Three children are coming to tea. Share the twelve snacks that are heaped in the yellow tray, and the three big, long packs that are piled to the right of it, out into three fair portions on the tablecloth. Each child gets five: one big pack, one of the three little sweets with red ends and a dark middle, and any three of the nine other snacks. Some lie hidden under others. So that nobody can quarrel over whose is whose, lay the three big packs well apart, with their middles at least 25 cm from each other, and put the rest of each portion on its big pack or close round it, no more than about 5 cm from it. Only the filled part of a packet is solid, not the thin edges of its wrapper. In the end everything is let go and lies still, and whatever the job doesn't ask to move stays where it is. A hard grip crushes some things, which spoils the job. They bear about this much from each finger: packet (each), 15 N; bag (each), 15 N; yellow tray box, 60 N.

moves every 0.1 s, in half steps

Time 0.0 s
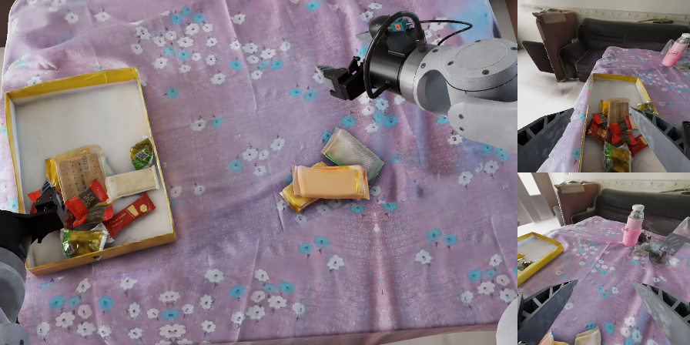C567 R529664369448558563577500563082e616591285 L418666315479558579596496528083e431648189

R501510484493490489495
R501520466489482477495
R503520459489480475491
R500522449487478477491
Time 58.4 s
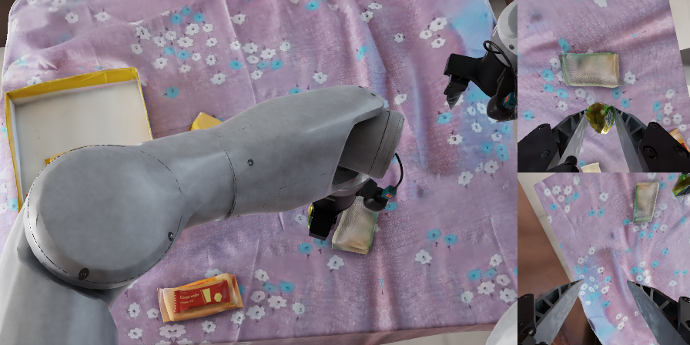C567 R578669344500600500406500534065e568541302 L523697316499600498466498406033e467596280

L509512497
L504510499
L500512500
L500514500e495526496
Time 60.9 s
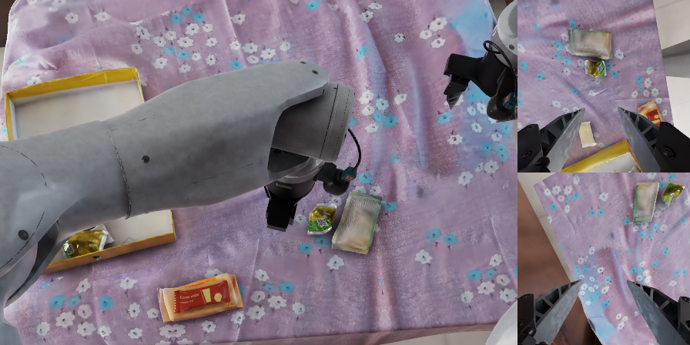C567 R578669344500600500406500534065e568541302 L505680316499600502476502403050e444589277

L428496501504486501500
L427498503506484502500
L425500502508480501500
L434500501508482501500
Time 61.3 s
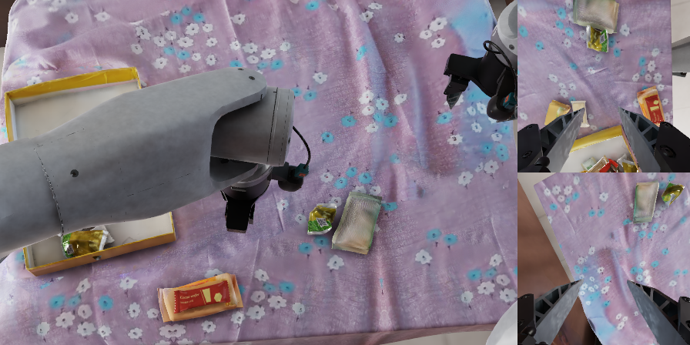C567 R578669344500600500406500534065e568541302 L490680317497600507488507401050e432589273

L437500498508482503500
L433500499508478501500e453492471
L448500499506482500500e463490477
L441498501508480503500
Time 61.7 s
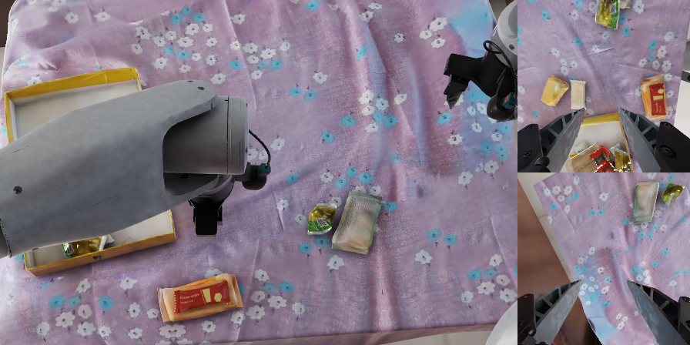C567 R578669344500600500406500534065e568541302 L479680317495599512501512401050e424588267

L434498501510474501500
L454500497506482500500
L458502494506482500500
L446500499510474501500e479462480
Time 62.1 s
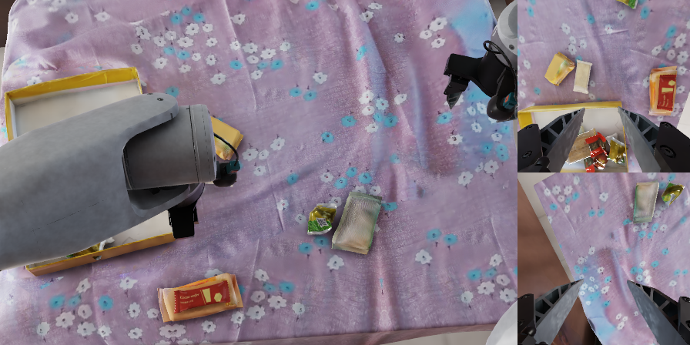C567 R578669344500600500406500534065e568541302 L469681317493598518517519403050e417588262

L431502498510468501500
L427494505513472506500
L434496501511472504500
L439498499509472503500
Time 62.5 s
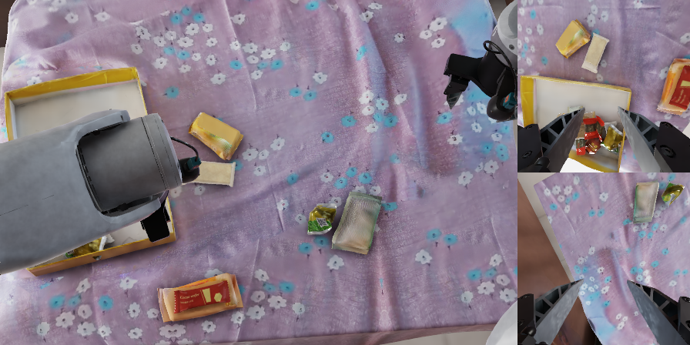C567 R578669344500600500406500534065e568541302 L456681318487596524536527411050e414581258

L442500497509474503500
L445498500509476503500
L448498497508478503500
L454498499508482503500
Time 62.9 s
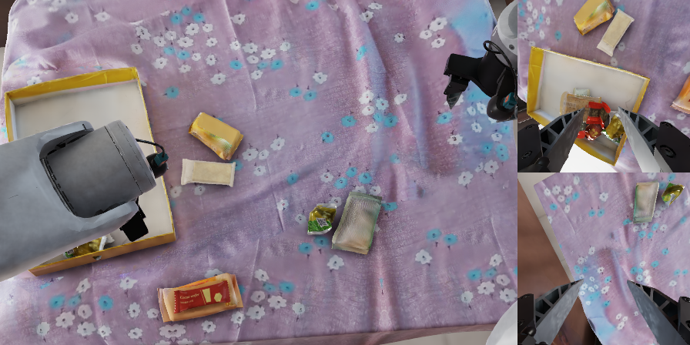C567 R578669344500600500406500534065e568541302 L446681318481594527549533419050e411580255

L472500497504490501500
L478502497503492499500e503476499
L476502496503492499500e506468500
L470494501503494503500
